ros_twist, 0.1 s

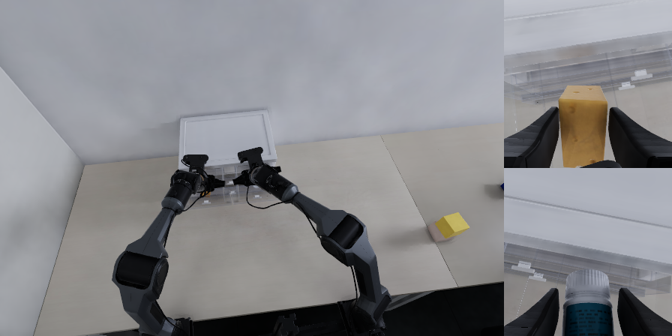R 451 -7 196, 59 10 -80, 19 -98 2, 44. L 434 166 200, 50 -9 -86, -18 -98 1, 37. Camera -109 37 1043, 57 -4 -82, -10 -99 -2

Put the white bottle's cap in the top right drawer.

right_twist: {linear: {x: 0.000, y: 0.000, z: 0.000}, angular: {x: 0.00, y: 0.00, z: 0.00}}
right_gripper: {position: 0.056}
left_twist: {linear: {x: -0.003, y: 0.003, z: -0.005}, angular: {x: 0.00, y: 0.00, z: 0.00}}
left_gripper: {position: 0.056}
